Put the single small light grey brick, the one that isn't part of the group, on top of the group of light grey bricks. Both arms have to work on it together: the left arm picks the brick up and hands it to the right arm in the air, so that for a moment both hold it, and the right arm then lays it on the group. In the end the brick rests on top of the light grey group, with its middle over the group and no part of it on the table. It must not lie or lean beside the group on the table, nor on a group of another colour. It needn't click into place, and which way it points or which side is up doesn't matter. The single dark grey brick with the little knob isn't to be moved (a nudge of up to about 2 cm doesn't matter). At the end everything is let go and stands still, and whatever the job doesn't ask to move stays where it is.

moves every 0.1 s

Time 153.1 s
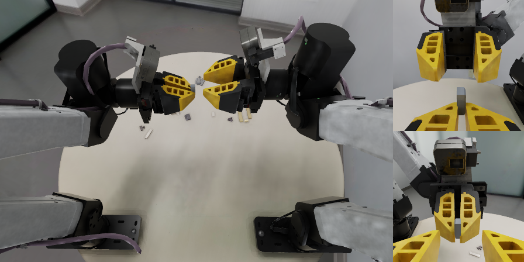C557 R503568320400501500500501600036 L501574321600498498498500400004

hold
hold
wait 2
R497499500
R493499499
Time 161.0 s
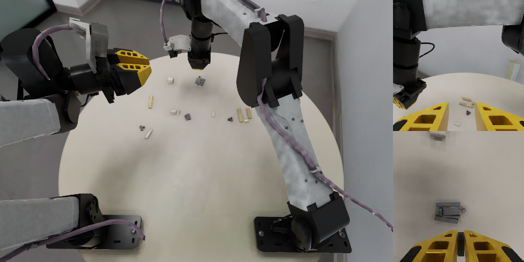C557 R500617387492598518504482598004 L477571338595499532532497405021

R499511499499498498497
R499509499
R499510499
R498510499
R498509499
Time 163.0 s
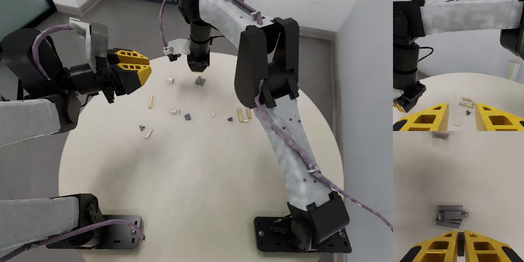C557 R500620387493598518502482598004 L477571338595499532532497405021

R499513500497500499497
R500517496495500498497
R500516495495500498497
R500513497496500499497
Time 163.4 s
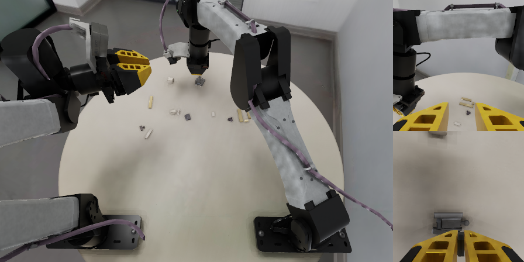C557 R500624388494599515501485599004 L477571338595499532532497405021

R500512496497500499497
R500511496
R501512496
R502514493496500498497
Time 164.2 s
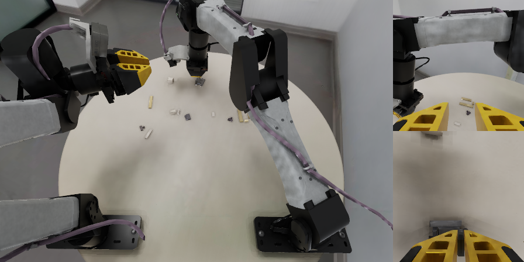C557 R499627389494599516501484599004 L477571338595499532532497405021

R503510492496500498497
R502509492496500498497
R502509492496500498497
R502509493497500499497
R502508493497500499497
R501502496
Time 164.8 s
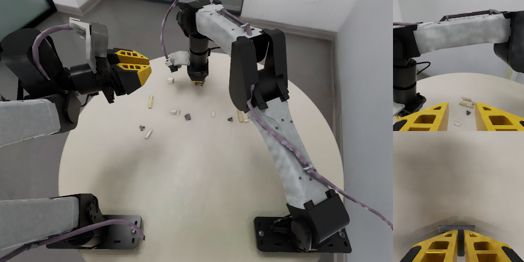C557 R500631386496599512501488599004 L477571338595499532532497405021

R499494501
R499494501
R499494501
R499494501
R499494501
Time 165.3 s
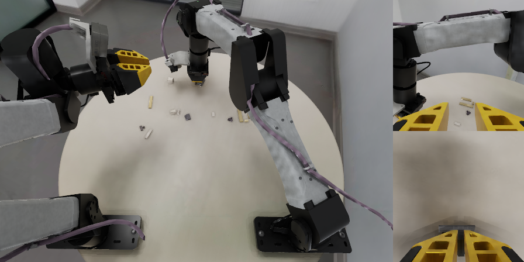C557 R500631386496599512501488599004 L477571338595499532532497405021

R499494501
R499494501
R499494501
R499495501
R499495501
R499495502
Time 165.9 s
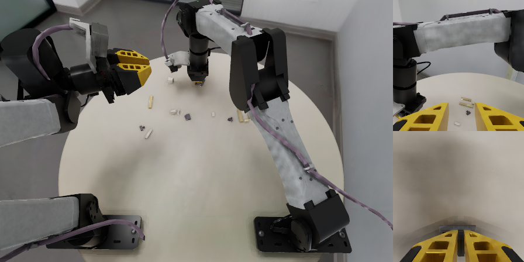C557 R500631386496599512501488599004 L477571338595499532532496405021

R499495502
R499495502
R499495502
R499495502
R499496502
R499496502
R499496502
R499496502501500500517
R500497501501500500517
R500500500500500500512
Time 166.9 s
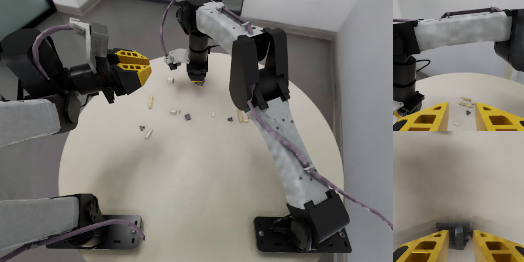C557 R500629387495599514501486599020 L477571338595499532532496405021

R501503498
R501504498
R501504498
R501499499
R501494499
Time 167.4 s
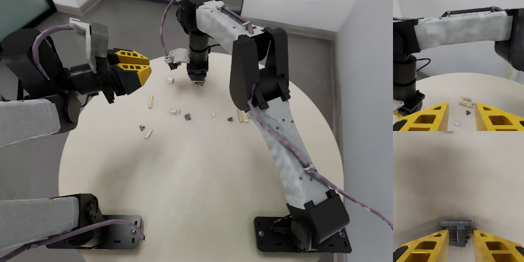C557 R500628387495599513501487599020 L477571338595499532532496405021

R499482502502500501500
R498478503504500502500
R499469501505500502510
R500453501507500503510
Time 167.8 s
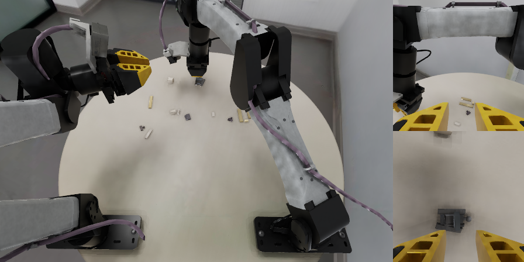C557 R500620387494599515501485599027 L477571338595499532532496405021

R499460501507500503505
R498474504506500503500
R499492502
R501506499
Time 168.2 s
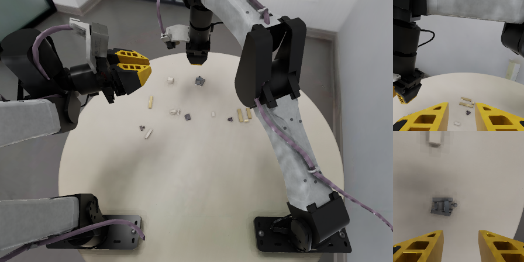C557 R499609388491597523502478597029 L477571338595499532532496405021

R501512499
R501510499
R501508499
R501507499
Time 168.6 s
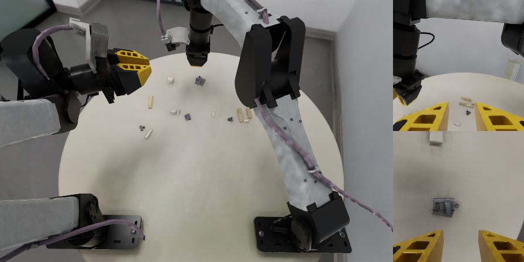C557 R499611387491597521502479598029 L477571338595499532532496405021

R501505499
R500502501
hold
hold
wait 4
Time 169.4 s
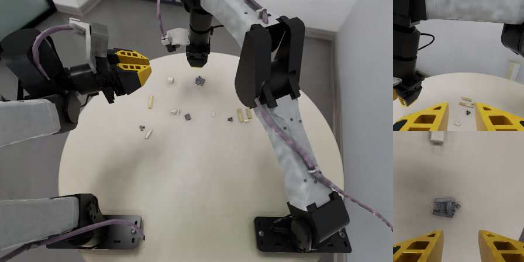C557 R499611387491597521502479598029 L477571338595499532532496405021

hold
R500503500
R500504499
R500504499
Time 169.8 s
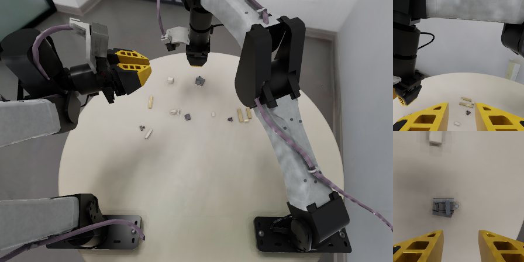C557 R499611388491597522502478598029 L477571338595499532532496405021

R500504499
R500504499
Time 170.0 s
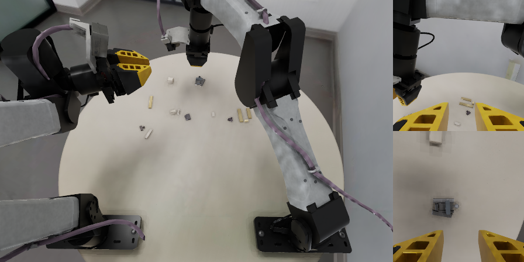C557 R499611388491597522502478598029 L477571338595499532532496405021

done
